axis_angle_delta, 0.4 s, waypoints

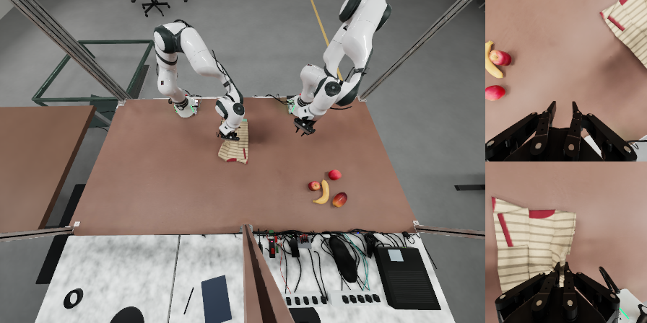R 343 -131 123, -4 -31 -95, 1 -95 30, 12. L 374 384 243, 0 0 -100, -70 -72 0, 39. Camera 877 -12 1040, -35 1 -94, 1 100 0

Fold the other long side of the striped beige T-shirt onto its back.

right position: 1.1 3.6 -3.0; rotation: -0.97 -0.26 -0.02 9.9; gripper: 0.0
left position: 0.0 0.0 0.0; gripper: 3.8
